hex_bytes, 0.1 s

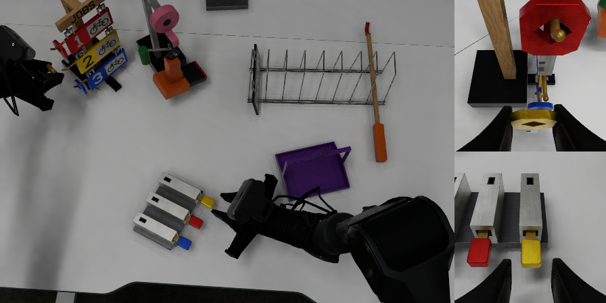R -8 898 279, -74 54 40, 47 -1 88, 30. L -337 811 517, 51 65 56, 73 3 -69, 30. Camera 954, 0 92 40, 100 0 0

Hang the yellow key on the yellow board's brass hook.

800800800800800800B1C800800800800800800FFF
